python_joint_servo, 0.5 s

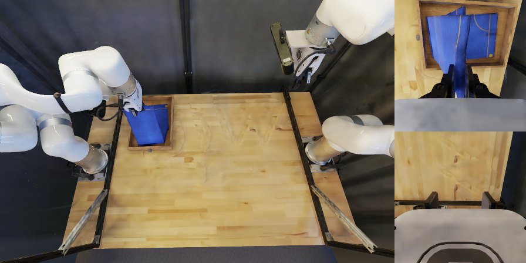R joints 271 -46 -327 58 23 97 -60, 161 -290 367, 0 0 -100, 100 0 0, 65. L joints 24 -39 -5 36 6 70 -162, 132 269 271, 18 1 -98, 98 2 18, 12. Camera -281 56 890, 43 -1 -90, -4 -100 -1
right.servo_j([4.733, -0.802, -5.711, 1.012, 0.409, 1.690, -1.050])
right.gripper.move(0.065)
left.servo_j([0.420, -0.687, -0.094, 0.623, 0.107, 1.229, -2.830])
left.gripper.move(0.012)

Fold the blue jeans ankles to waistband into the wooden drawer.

right.gripper.move(0.066)
left.servo_j([0.819, -0.212, -0.183, 0.637, 0.060, 0.811, -2.533])
left.gripper.move(0.000)
